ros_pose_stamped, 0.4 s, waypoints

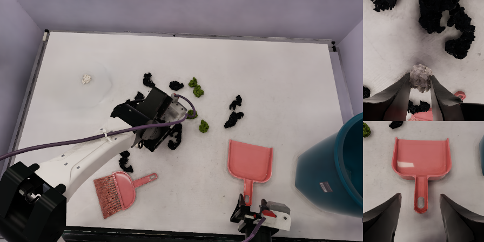R 165 -194 96, 92 -15 -35, -16 -99 -1, 55. L 334 98 35, 20 -17 -97, -64 -76 0, 26. Camera 147 2 763, 34 1 -94, 4 -100 1
right_pose: {position: {x: 0.1652, y: -0.1937, z: 0.0956}, orientation: {x: 0.820, y: -0.069, z: 0.567, w: 0.042}}
right_gripper: {position: 0.0551}
left_pose: {position: {x: 0.3339, y: 0.0984, z: 0.0352}, orientation: {x: 0.931, y: -0.340, z: 0.122, w: 0.045}}
left_gripper: {position: 0.0256}

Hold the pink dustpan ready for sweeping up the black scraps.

right_pose: {position: {x: 0.1648, y: -0.1932, z: 0.0952}, orientation: {x: 0.822, y: -0.067, z: 0.564, w: 0.041}}
right_gripper: {position: 0.0546}
left_pose: {position: {x: 0.3376, y: 0.0949, z: 0.0674}, orientation: {x: 0.927, y: -0.342, z: 0.143, w: 0.055}}
left_gripper: {position: 0.0211}
